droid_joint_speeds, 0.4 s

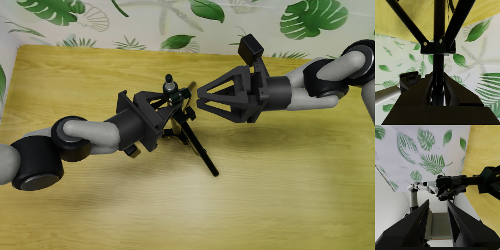R joints -43 58 -39 -84 97 81 -63, 400 -144 290, -8 100 -1, -6 -1 -100, 37. L joints -92 25 -117 -104 -89 28 -19, 419 -86 225, 62 -67 -40, 74 68 1, 22. Camera 227 -123 696, 30 1 -95, 2 -100 -1

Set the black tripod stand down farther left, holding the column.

[-0.18, -0.07, -0.25, 0.14, 0.18, 0.01, 0.11, 0.58, 0.01, 0.06, 0.00, 0.06, -0.03, -0.02, 0.21, 1.00]
